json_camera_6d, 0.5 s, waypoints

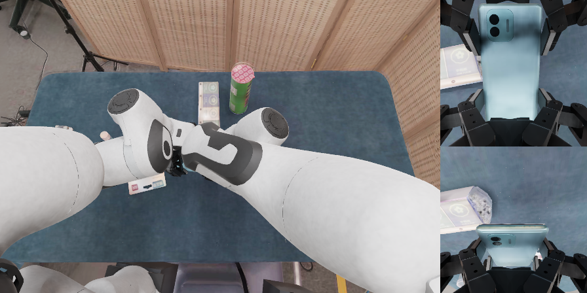R -38 44 777, -44 28 85, -16 91 -38, 72. L -104 39 794, 26 39 88, -15 92 -37, 71. Camera 862, -1 -38 -93
{"right": {"position": [-0.038, 0.044, 0.777], "rotation": [0.882, 0.304, 0.361, -0.160, 0.912, -0.378], "gripper": 0.072}, "left": {"position": [-0.104, 0.039, 0.794], "rotation": [0.952, 0.039, -0.302, -0.153, 0.918, -0.365], "gripper": 0.071}}

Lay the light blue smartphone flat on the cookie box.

{"right": {"position": [-0.038, 0.043, 0.777], "rotation": [0.885, 0.299, 0.357, -0.159, 0.915, -0.372], "gripper": 0.032}, "left": {"position": [-0.104, 0.040, 0.794], "rotation": [0.954, 0.039, -0.298, -0.153, 0.916, -0.370], "gripper": 0.085}}
